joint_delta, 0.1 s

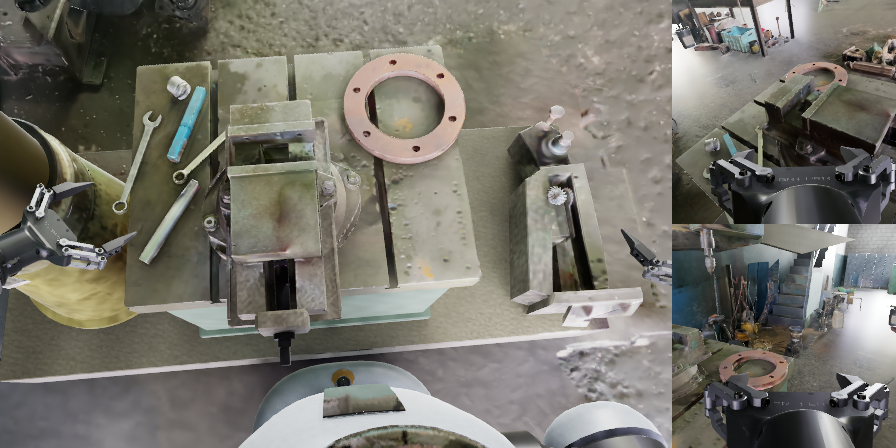R joints -104 67 98 116 29 -26 -72, 307 -461 278, 90 36 -26, 38 -92 3, 102. L joints 133 -29 -97 -117 -47 23 54, 386 330 269, 57 -61 -56, -78 -62 -11, 102. Camera 99 22 965, 32 -3 -95, -8 -100 0

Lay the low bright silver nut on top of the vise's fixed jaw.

L458625570524527441511500
